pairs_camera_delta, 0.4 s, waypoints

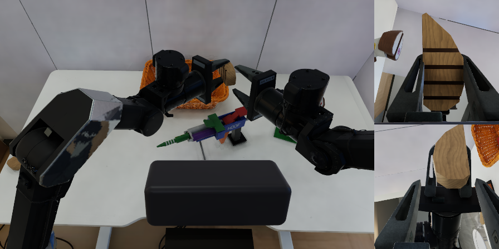R 118 -99 581, -50 -56 65, 4 74 67, 60. L 91 -134 627, 77 -43 46, -4 -76 -65, 41. Camera 694, 0 -59 -80

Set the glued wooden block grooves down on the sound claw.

R: position x=-18 y=-19 z=+28 rotation rx=-1.1 ry=-0.4 rz=-0.4 grip=-34 | L: grip=-14
